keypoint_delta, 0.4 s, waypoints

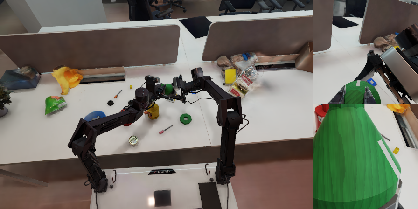R 62 752 611, -90 42 6, -6 -28 96, 68. L 18 659 580, 57 12 81, 81 -22 -54, 18. Camera 913, -2 82 57, 100 2 0

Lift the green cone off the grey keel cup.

R498500499497488539502511459 L480481479486505509515497490
